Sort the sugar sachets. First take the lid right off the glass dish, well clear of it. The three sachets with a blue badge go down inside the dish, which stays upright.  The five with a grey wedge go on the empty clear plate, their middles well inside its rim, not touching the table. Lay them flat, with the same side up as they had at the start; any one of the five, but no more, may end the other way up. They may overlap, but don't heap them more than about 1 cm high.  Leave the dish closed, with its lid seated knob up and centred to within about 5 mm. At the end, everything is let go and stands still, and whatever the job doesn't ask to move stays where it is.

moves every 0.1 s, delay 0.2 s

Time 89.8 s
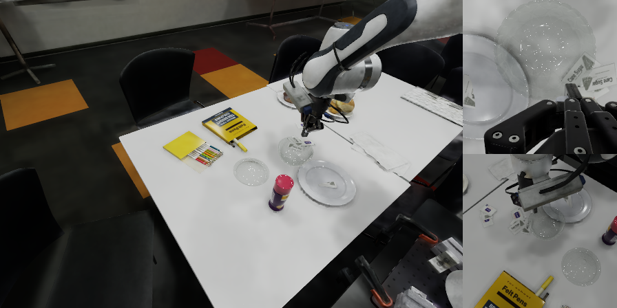C546 R574633402500600499484501599001e605493317

hold
hold
R509495509500499500540
R519491517500499500540
R535490531500498500540
R548489542500496501531
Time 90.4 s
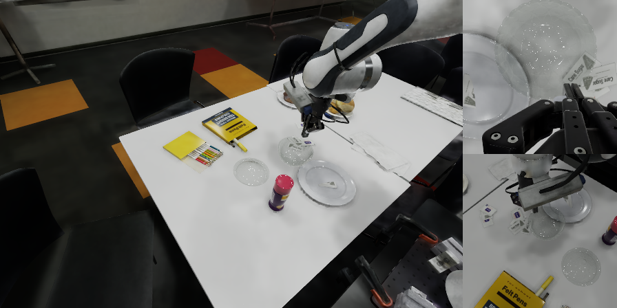C546 R575633402500600499484501599009e606493318

R545506540500495501522
R536524534500494500513
R518536522500495500500
R502543515500495500500
R494536512500496501500
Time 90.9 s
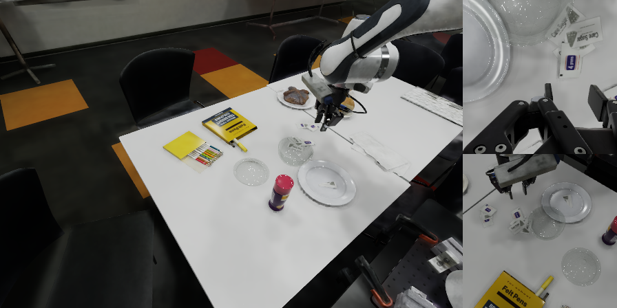C546 R591632413500600500483500598044e611494322

R492525512501497501500
R494515513
R496509514
R497508513
R497508512
